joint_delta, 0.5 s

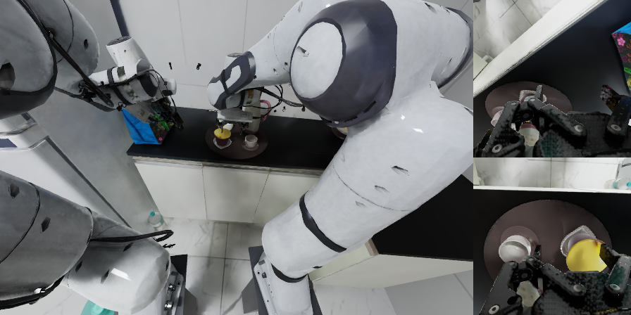R joints 11 1 4 -128 -3 135 21, 534 -85 125, 9 0 -100, 12 99 1, 88. L joints -27 -10 26 -136 -13 139 51, 532 171 171, 22 -22 -95, 71 71 0, 88. Camera -114 8 611, 69 -14 -71, -13 -99 7

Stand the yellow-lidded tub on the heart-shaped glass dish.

R476397470385493582412500
